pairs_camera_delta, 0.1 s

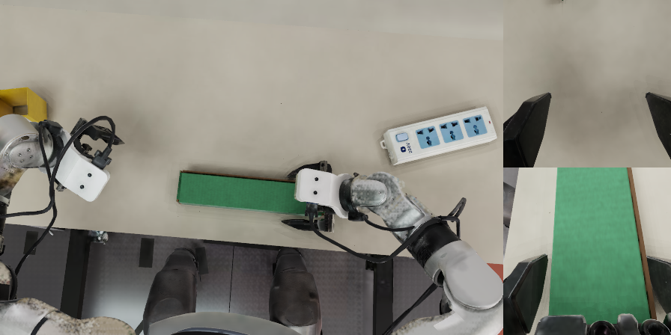R 66 53 841, -74 7 67, 10 -97 22, 72. L -229 -8 799, 42 11 90, -58 79 17, 72. Camera 852, 0 -19 -98

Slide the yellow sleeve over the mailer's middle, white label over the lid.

R: position x=+2 y=+2 z=+2 rotation rx=+0.1 ry=+0.3 rz=-0.2 grip=+1 | L: position x=-27 y=-10 z=-3 rotation rx=+8.0 ry=-5.8 rz=+6.3 grip=+1
